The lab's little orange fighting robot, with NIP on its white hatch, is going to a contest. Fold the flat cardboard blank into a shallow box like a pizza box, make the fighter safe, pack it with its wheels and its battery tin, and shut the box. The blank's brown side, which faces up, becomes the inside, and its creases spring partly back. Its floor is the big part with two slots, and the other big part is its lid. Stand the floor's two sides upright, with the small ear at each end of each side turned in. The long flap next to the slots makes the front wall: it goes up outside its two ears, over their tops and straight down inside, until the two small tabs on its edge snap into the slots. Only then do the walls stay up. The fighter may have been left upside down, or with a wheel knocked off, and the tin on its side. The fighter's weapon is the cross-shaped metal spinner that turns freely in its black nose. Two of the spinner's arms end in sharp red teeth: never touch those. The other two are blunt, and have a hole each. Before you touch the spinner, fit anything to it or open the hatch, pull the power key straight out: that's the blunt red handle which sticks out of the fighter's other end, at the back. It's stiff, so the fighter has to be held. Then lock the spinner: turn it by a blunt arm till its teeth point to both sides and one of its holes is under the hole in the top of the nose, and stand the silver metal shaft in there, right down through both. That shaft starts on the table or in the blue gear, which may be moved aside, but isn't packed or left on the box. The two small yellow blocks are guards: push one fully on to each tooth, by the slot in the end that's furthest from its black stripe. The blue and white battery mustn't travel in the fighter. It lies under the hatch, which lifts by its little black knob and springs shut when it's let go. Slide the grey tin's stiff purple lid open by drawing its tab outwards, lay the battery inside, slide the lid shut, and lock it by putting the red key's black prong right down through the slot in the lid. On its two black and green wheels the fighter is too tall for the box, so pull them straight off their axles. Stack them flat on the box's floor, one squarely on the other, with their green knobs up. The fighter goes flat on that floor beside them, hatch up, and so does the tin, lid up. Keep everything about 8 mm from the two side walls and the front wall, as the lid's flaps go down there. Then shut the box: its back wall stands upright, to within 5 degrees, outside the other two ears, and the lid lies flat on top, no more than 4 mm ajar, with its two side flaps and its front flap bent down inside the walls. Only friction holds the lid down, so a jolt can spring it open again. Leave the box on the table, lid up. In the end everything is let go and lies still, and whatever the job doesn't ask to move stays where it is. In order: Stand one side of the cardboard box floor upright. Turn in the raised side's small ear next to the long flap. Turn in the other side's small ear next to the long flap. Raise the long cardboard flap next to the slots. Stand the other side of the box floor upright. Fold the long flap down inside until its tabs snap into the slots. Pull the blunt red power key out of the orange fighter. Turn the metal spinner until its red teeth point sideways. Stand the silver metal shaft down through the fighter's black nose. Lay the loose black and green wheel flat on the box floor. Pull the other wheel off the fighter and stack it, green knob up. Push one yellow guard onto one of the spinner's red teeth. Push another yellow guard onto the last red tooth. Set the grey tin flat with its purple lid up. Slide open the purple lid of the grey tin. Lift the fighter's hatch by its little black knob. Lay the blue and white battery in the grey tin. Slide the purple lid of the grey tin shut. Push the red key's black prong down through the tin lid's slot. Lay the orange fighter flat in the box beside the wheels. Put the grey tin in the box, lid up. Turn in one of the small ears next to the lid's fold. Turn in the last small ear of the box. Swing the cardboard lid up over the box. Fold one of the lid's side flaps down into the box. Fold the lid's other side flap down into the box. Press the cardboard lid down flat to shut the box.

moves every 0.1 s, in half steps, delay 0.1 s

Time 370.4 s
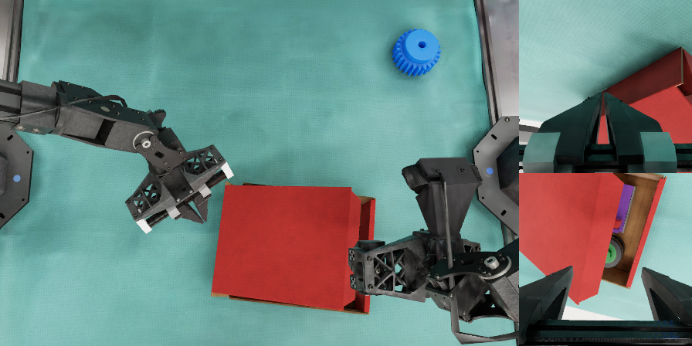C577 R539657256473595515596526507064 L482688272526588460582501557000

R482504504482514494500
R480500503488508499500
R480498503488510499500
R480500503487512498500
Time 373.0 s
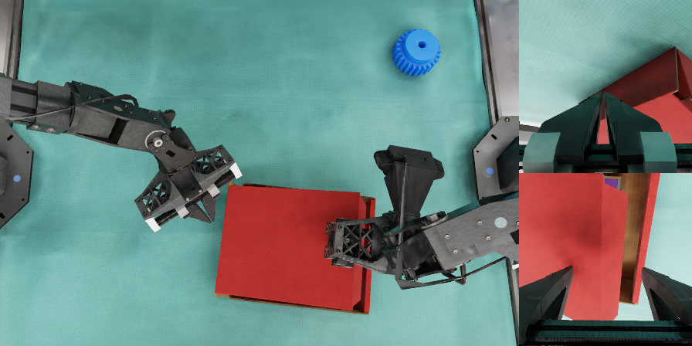C577 R538674258481598501598519490064 L485689272526588459583502556000

R515544503502502491500 L503500502
R512540504500500493500
R511538506500500493500
R511528506
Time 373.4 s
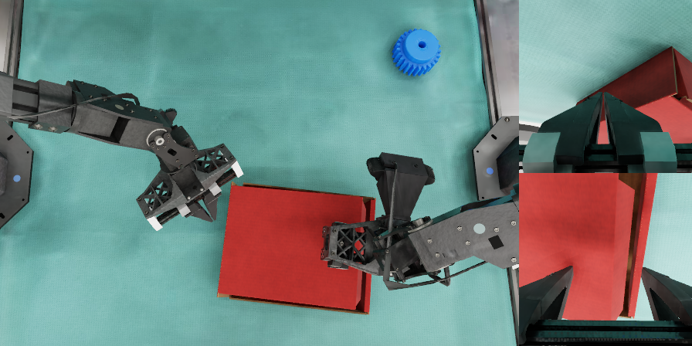C577 R538681258485599501598515489064 L485689272526588459583501556000

R510524507501502498500
R511524506502502504500
R509526504504502505500
R509524504502500504500
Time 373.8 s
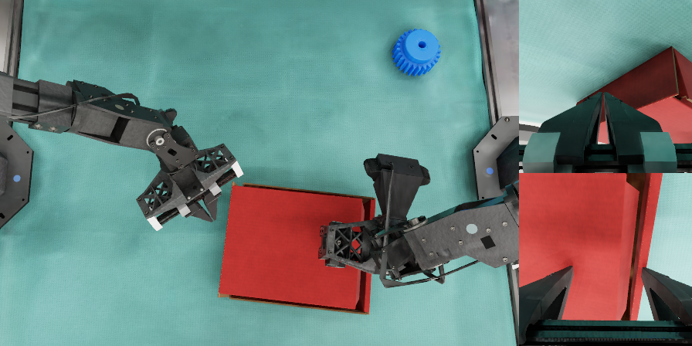C577 R538683259483598501598517489065 L485689272526588459583501556000

R515520503
R515516503
R518514503
R518516503
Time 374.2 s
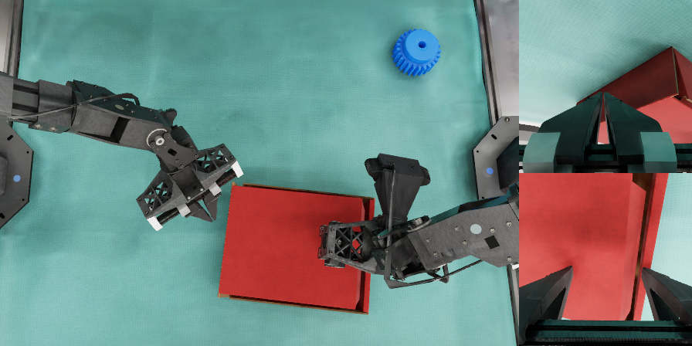C577 R537683258479598500597521489065 L485689272526588459583501556000

R519518504504500495500
R519518504504500495500
R519518504504500495500
R518518506502500494500
R518518506502500494500
R519518504502500494500
R515508503502500494500
R512498504502500494500
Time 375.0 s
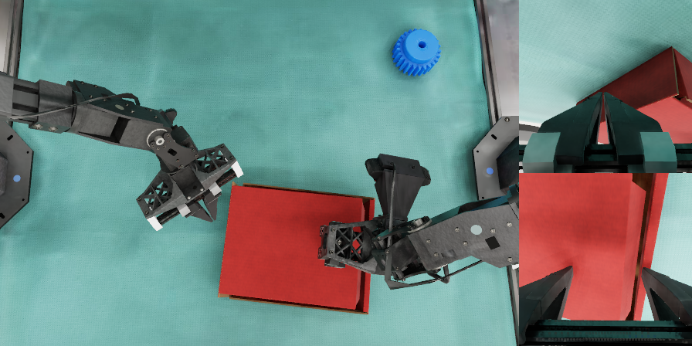C577 R537683258479598501597521489065 L485689272526588459583501556000

R523498502
R532500501
R527498500
R520508500
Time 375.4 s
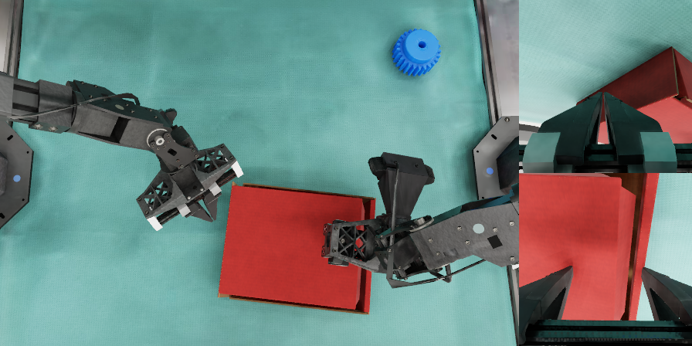C577 R539683259482598502598519489065 L485689272526588459583501556000

R516514499
R514518498
R511520498
R508524499
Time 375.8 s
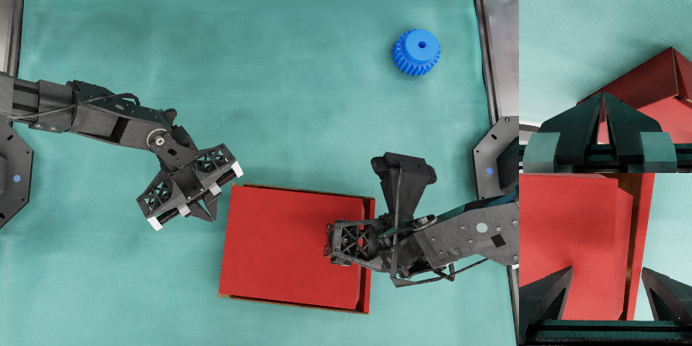C577 R539684259481598501597519489065 L485689272526588459583501556000

R508520499
R507510500
R506502502
R507502500
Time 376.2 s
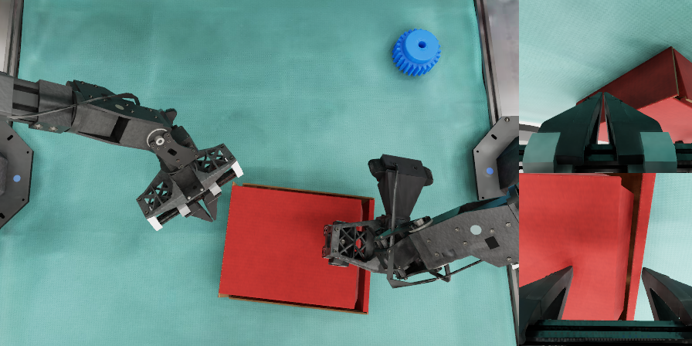C577 R539685259481598501598519489065 L485689272526588459583501556000

R506502499
R506502499
R506502499
R504502498
R504502498
R504502498
R504502501
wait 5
L507500500
L516500499
L521498498
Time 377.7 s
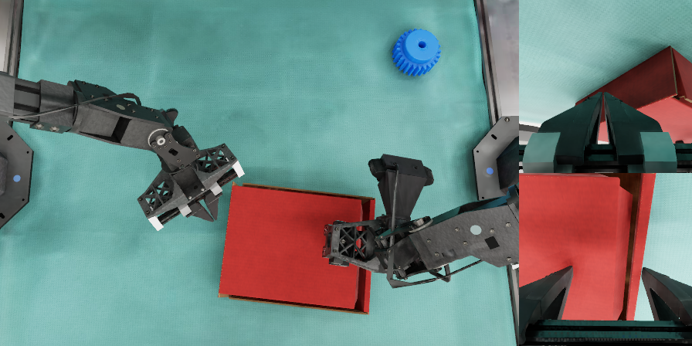C577 R539685259482598501598519489065 L486689273526588459583501556000

L522498497
L522498494
L522498494
L523498492
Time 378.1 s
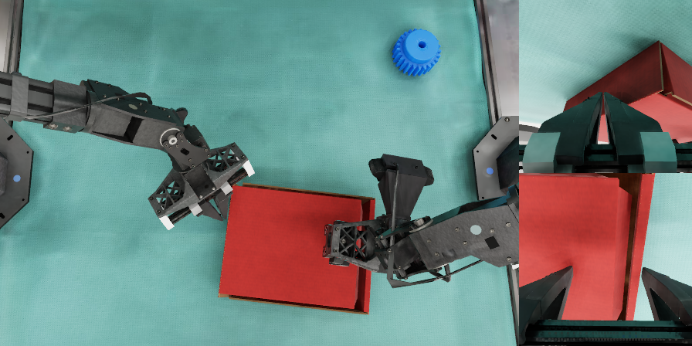C577 R539685259482598501598518489065 L489689273527588460582501557000

L519498491
L519498491
L519498491
L517498490
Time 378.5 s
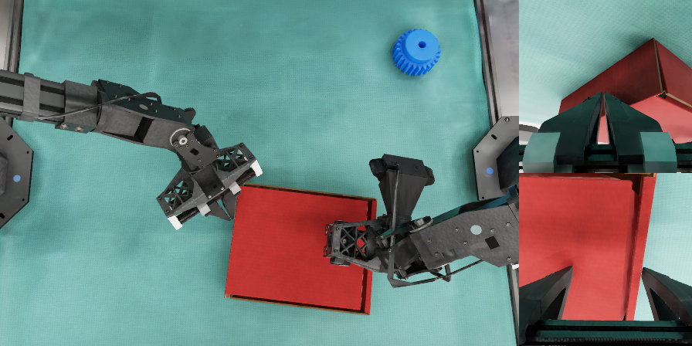C577 R540686259482598502598518489065 L493689273526588459582502557000

L517496490
L520496490
L519496491
L517498490
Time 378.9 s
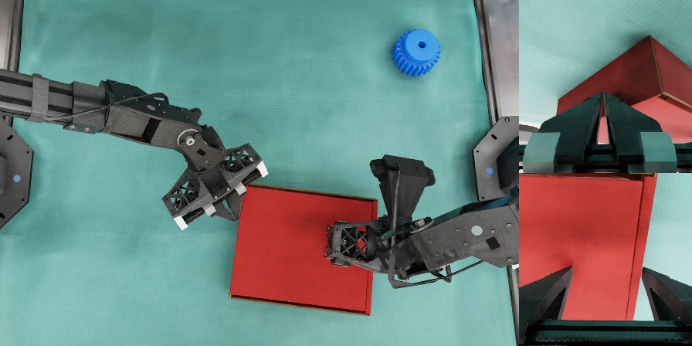C577 R540686259482598502598518489065 L494689273525588459583502556000

R496500502 L513496489
R495500504 L512498491
R495500504 L512498491
R495500504 L512498491
R495500504 L512496491
R495500504 L512496491
R495500504 L512496491
R495500504 L500496493500498497530
R498500503 L488498493501498498530
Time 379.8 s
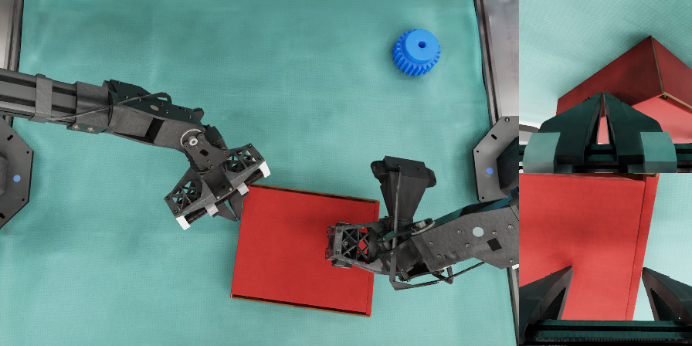C577 R540686258483598501598517489065 L495689273525588459583503556003

R495500504 L475488497500498497523
R495502506 L470482503501498496507
R499490504 L459456505
R505476506 L452436504
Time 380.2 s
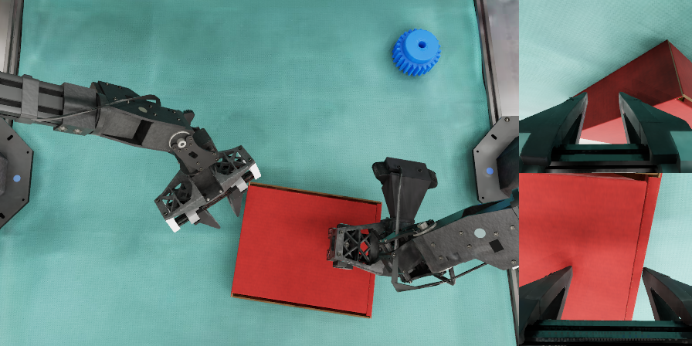C577 R541686258482598501598518489066 L491688272525588460583502556030

R506470505 L458436504
R514440501 L449430505
R521414498 L439422505
R518414496 L456442502
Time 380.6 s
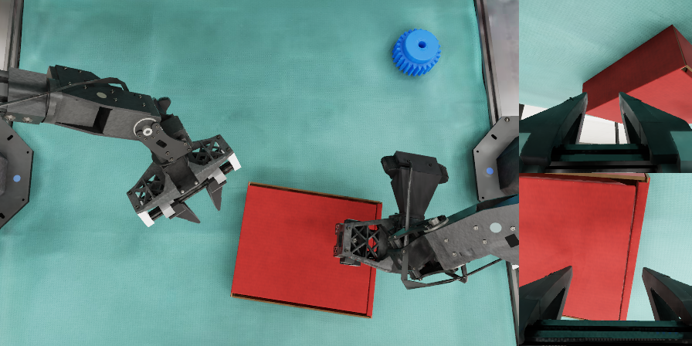C577 R543680259483599502598517489066 L483677273526588460583501556030

R509432492 L477472501
R505450494 L488494499
R502460494 L491498498
R499466494 L494498498
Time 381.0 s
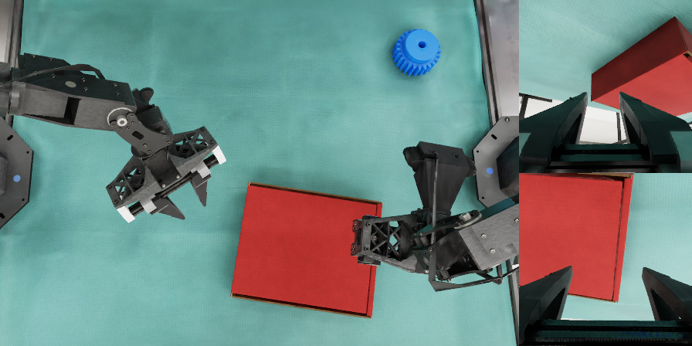C577 R546670259483599502598517489066 L479671273526588460583501556030

R498470493 L494498498
R498472493 L496498499
R498472493
R496472492
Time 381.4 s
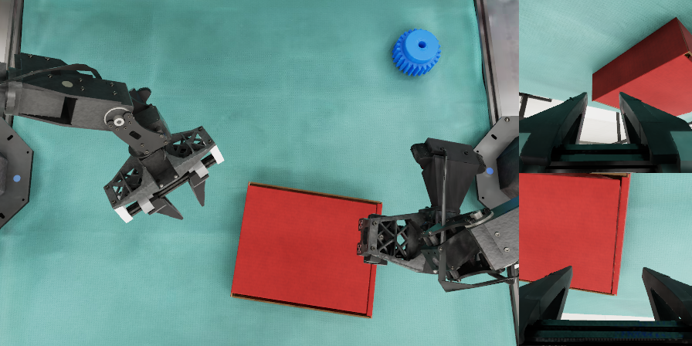C577 R547666259483599502598517489066 L479671273526588460583501556030

R496476492
R496482492
R495486494
R492488494
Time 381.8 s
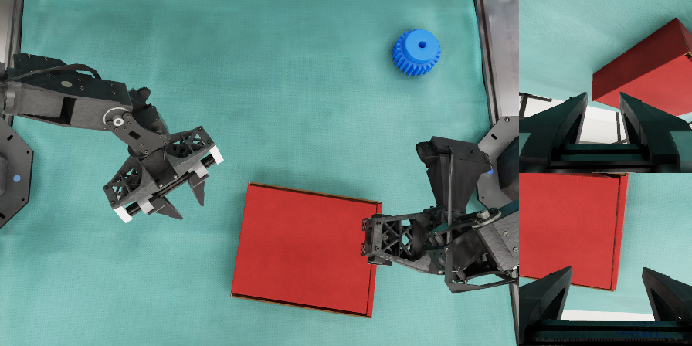C577 R548664259483599502598517489066 L479671273526588460583501556030

R492488494
R492488494
R494490495
R495492496
R497496498
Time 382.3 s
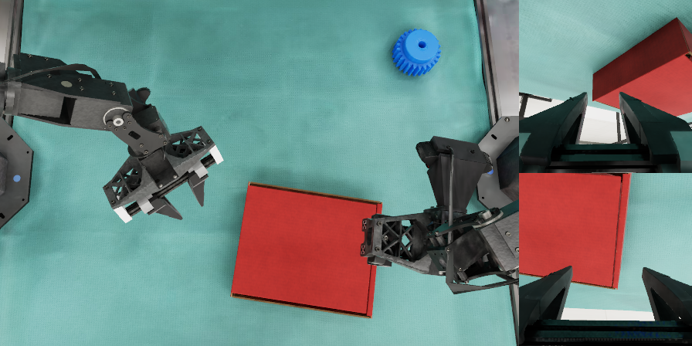C577 R547663259482598502598518489066 L479671273526588460583501556030

hold
hold
hold
hold
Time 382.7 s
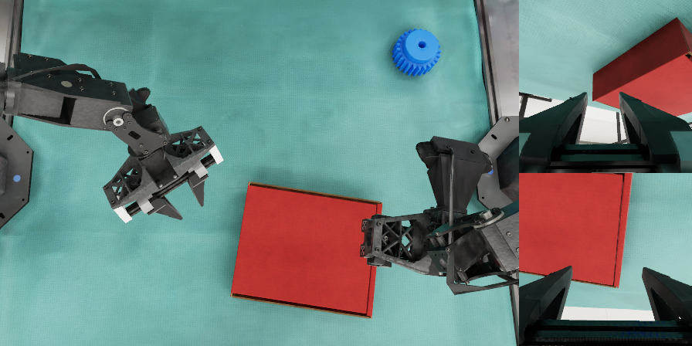C577 R547663259482598502598518489066 L479671273526588460583501556030

hold
hold
hold
hold
